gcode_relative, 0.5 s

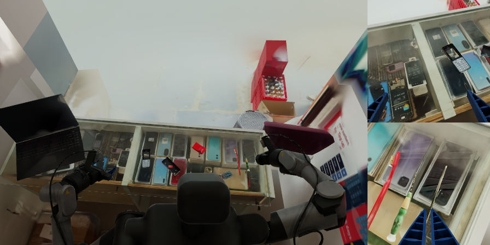R 427 -388 54, 45 28 -85, 39 -92 -9, 5. L 332 409 177, 72 -33 -61, -38 -92 5, 101. Camera -126 23 1207, 57 0 -82, 0 -100 0

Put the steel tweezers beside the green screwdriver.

T1 G91 G1 X2.4 Y0.5 Z-38.8 A0.0 B0.1 C0.1 S0.0
